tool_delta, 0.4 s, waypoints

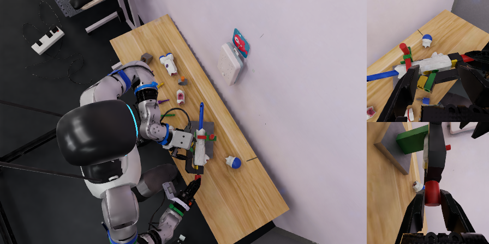R 51 965 54, 58 12 81, 24 -97 -2, 23. L 28 892 155, 74 64 -22, -30 1 -95, 60. Camera 1067, 0 96 27, 100 0 0

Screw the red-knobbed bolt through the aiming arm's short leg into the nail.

R504505502540498571477 L500500500500500500501
